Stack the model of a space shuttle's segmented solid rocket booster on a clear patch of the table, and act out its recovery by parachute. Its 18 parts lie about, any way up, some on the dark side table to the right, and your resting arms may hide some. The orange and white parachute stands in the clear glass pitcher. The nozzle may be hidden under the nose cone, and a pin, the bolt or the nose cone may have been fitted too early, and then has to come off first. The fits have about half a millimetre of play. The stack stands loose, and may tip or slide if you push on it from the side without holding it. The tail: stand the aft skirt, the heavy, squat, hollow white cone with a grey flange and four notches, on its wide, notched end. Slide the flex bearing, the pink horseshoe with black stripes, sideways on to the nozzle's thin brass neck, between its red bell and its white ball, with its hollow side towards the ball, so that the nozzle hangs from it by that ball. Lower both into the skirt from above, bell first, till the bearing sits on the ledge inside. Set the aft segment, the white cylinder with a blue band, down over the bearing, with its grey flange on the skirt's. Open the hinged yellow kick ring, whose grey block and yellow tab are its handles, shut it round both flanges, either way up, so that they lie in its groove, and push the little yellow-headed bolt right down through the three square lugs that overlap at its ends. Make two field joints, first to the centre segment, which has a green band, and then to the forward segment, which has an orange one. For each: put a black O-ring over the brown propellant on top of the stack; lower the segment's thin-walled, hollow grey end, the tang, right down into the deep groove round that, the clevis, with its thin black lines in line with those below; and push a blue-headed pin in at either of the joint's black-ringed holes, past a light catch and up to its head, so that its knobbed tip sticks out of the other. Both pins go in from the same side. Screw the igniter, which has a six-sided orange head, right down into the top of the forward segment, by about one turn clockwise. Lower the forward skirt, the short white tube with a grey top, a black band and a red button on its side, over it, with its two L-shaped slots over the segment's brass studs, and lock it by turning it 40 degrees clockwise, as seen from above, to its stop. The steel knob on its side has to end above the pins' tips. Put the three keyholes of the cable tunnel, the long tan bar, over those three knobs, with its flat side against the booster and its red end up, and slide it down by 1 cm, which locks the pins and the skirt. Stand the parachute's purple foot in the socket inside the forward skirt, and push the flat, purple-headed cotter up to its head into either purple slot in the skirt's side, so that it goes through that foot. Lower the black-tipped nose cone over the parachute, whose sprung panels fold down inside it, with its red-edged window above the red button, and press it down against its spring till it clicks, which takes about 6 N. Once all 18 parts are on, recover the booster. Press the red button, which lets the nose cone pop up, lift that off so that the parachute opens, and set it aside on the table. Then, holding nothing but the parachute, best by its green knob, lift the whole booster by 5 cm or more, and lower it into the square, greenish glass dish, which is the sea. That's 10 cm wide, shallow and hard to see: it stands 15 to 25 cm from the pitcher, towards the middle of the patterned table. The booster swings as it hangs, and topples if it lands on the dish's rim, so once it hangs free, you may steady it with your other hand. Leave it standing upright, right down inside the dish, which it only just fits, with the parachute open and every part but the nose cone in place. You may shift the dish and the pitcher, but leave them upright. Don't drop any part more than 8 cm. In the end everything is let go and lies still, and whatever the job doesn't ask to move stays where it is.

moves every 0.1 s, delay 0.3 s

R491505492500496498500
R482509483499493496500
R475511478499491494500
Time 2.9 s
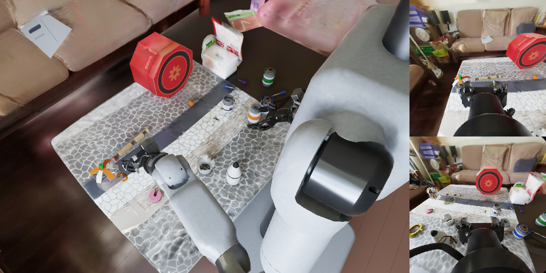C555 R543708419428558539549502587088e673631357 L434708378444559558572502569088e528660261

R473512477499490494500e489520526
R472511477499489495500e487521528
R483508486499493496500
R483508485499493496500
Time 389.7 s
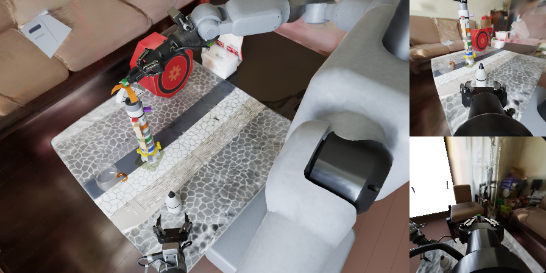C555 R440640396420534451448501585014e587612455 L472730330490549587599501511080e497612227

R498486497499499503490
R497486498500500503490
R497485498500500503490
R498486497499499503490
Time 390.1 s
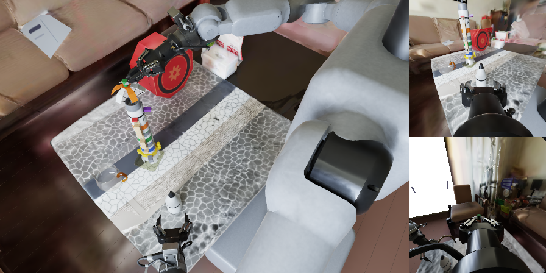C555 R440640396420534451448501585014e587612455 L472730330490549587599501511080e497612227

R498486497499499503490
R497486498499500503490
R497486498499500503490
R498486497499499503490
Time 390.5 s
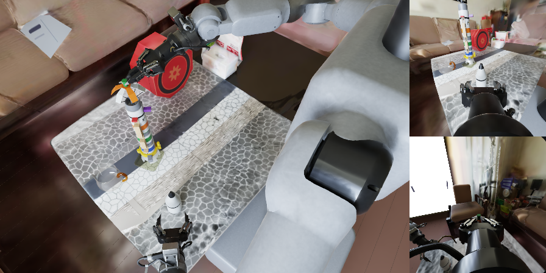C555 R440640396420534451448501585014e587612455 L472730330490549587599501511080e497612227

R498486497499499503490
R498486498499499503490
R497486498499500503490
R497486498499500503490
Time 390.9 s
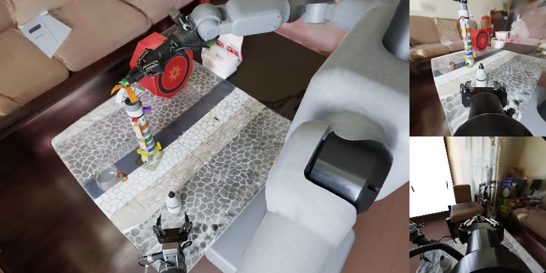C555 R440640396420534451448501585014e587612455 L472730330490549587599501511080e497612227

R498486497499499503490
R498486497499499503490
R497486498499500503490
R497486498499500503490
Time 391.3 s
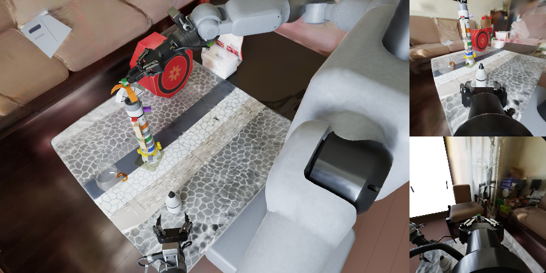C555 R440640396420534451448501585014e587612455 L472730330490549587599501511080e497612227

R498486497499499503490
R498486497499499503490
R498486498499499503490
R497486498499500503490
